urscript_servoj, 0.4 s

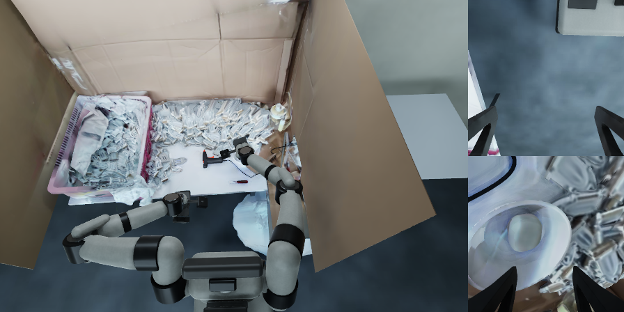R joints -61 11 -74 -55 -16 23 -39, 627 -81 87, 48 0 -88, 84 28 46, 50. L joints -54 74 -76 -141 -6 59 -58, 295 190 127, -4 3 -100, -100 -2 4, 89. Camera -81 -35 1228, 51 0 -86, -4 -100 -2
servoj([-1.0697, 0.1951, -1.2859, -0.9640, -0.2874, 0.4068, -0.6861]) # right
rq_move(114) # right
servoj([-0.9418, 1.2930, -1.3204, -2.4603, -0.1107, 1.0270, -1.0147]) # left
rq_move(2) # left

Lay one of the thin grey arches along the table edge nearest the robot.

servoj([-1.0802, 0.2226, -1.2939, -0.9807, -0.2778, 0.3966, -0.7026]) # right
rq_move(112) # right
servoj([-0.9397, 1.2712, -1.3012, -2.4154, -0.1132, 1.0006, -1.0342]) # left
rq_move(111) # left
